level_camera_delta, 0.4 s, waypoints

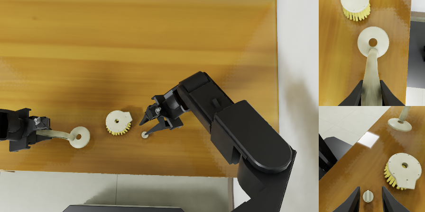R -39 941 183, -72 55 -42, -50 0 86, 28. L -304 906 159, 52 85 3, 8 -2 -100, 21. Camera 1019, 0 97 25, 100 0 0

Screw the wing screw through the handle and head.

R507521499499500500501 L552479510501512516479
